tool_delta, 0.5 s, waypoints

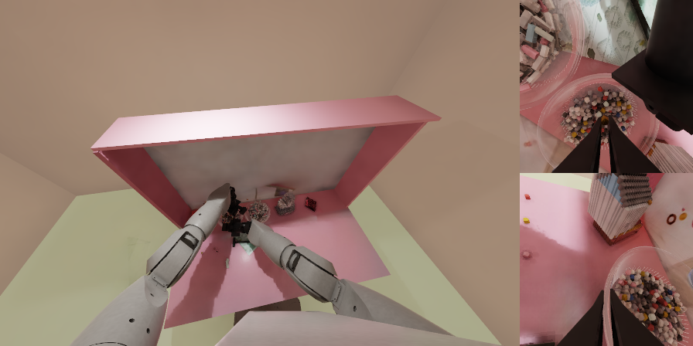R -215 938 353, -79 57 22, 2 -33 94, 7. L -170 899 426, 7 97 -22, -53 -15 -84, 8. Base. Camera 1003, 0 75 66, 100 0 0

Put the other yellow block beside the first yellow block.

R498500500501497501495 L501506488500500499495 B500500500
